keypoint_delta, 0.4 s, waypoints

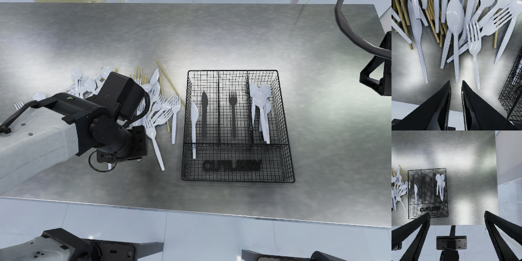R 264 241 189, 3 87 49, 100 1 -7, 98. L -176 504 192, -3 98 18, 99 0 15, 22. Camera 560, -4 90 43, 100 5 0

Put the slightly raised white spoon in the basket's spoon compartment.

R500500500495500500504500500 L499541504504501501495501499
